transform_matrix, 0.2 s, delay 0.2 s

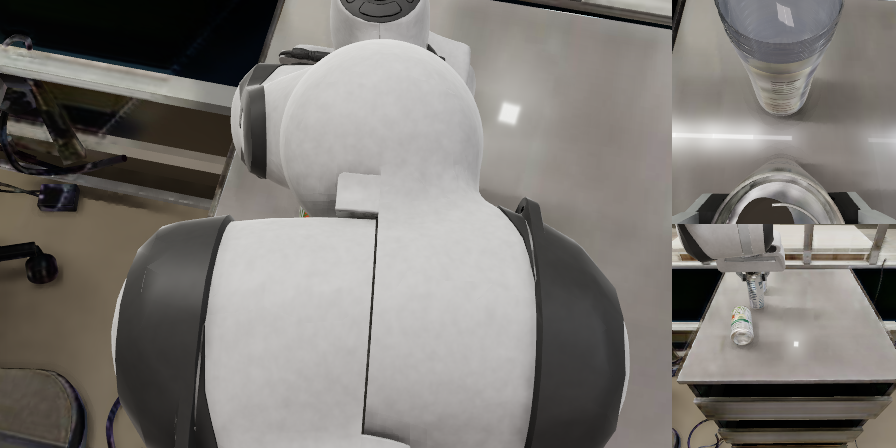R 689 74 114, 26 0 -97, 0 -100 0, 53. Camera 132 18 907, 45 9 -89, 19 -98 0
matrix: 0.965 0.003 0.262 0.689 0.003 -1.000 0.002 0.074 0.262 -0.001 -0.965 0.114; gripper: 0.053

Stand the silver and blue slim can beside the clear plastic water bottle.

matrix: 0.966 0.003 0.257 0.686 0.003 -1.000 0.001 0.074 0.257 0.000 -0.966 0.115; gripper: 0.078
